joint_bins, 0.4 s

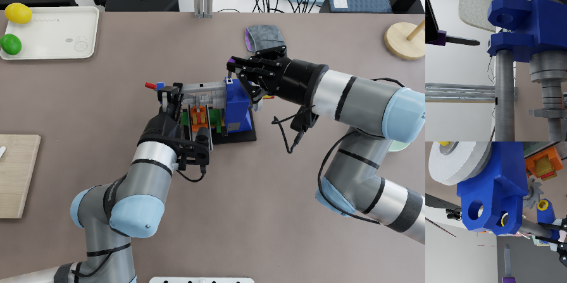R joints 37 -65 95 -13 93 205, 542 -68 314, 51 79 -34, -84 54 2, 13. L joints -16 -125 -92 -133 -34 31, 529 53 232, 93 -16 -32, -33 -3 -94, 20. Camera 211 -16 774, 34 -2 -94, 0 -100 1

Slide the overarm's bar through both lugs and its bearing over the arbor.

128 128 128 128 128 128 1 128 126 130 128 128 128 0
